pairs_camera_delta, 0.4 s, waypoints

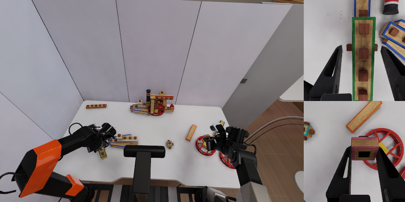R 303 207 687, -18 -1 98, 97 -14 18, 31. L -305 245 724, -30 32 90, 86 -32 40, 52. Camera 808, 4 -69 -72

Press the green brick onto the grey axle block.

R: position x=+0 y=+0 z=+0 rotation rx=+0.0 ry=+0.1 rz=+0.0 grip=-31 | L: position x=+19 y=-1 z=-54 rotation rx=-6.2 ry=+4.6 rz=-4.8 grip=+7
